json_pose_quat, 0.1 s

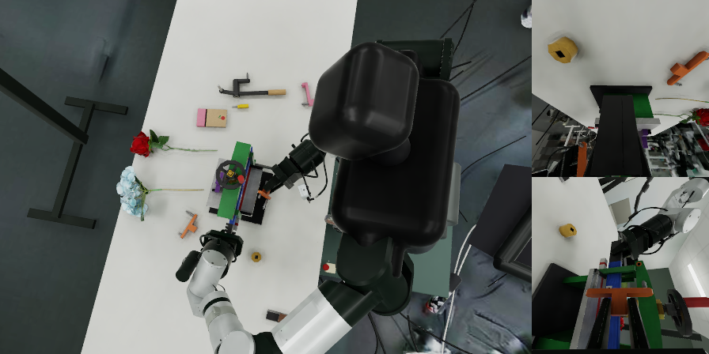R 232 29 188, 61 77 -20, 27 3 96, 20. L 326 193 147, -1 -50 -87, 100 -1 -1, 22. Camera 198 234 1250, 5 -22 -97, -98 -22 0
{"right": {"position": [0.232, 0.029, 0.188], "rotation": [0.148, 0.325, 0.702, 0.616], "gripper": 0.020}, "left": {"position": [0.326, 0.193, 0.147], "rotation": [0.180, 0.686, 0.680, -0.186], "gripper": 0.022}}

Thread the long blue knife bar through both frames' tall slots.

{"right": {"gripper": 0.000}, "left": {"position": [0.324, 0.184, 0.147], "rotation": [0.180, 0.687, 0.679, -0.186], "gripper": 0.000}}
